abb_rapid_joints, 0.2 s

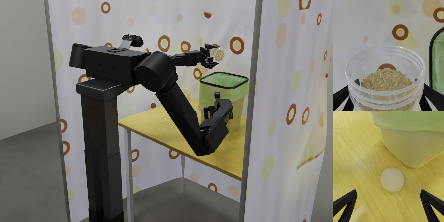R joints -25 21 9 -80 -33 38 58, 636 -178 134, 53 52 -67, 70 -72 0, 99. L joints 71 -8 -64 60 -28 -5 -11, 811 -73 424, 82 -57 7, 5 -6 -100, 85. Torso joints 55. Base. Camera -974 -1076 838, 75 57 -34, 60 -80 0
T_ROB_R: MoveAbsJ [-24.8,20.8,9.4,-80.4,-33.2,37.7,58.2], vmax, fine, tool0;
T_ROB_R: g_MoveTo 99.1;
T_ROB_L: MoveAbsJ [70.9,-7.5,-64.4,59.5,-27.7,-4.6,-10.7], vmax, fine, tool0;
T_ROB_L: g_MoveTo 85.2;
Set_torso [54.5];
Set_base [0.0,0.0,0.0];

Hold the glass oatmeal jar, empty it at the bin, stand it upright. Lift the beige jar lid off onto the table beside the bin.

T_ROB_R: MoveAbsJ [-24.8,20.8,9.3,-81.1,-33.9,37.4,59.2], vmax, fine, tool0;
T_ROB_R: g_MoveTo 99.8;
T_ROB_L: MoveAbsJ [72.4,-8.3,-68.2,59.5,-34.1,-4.7,-11.1], vmax, fine, tool0;
T_ROB_L: g_MoveTo 43.8;
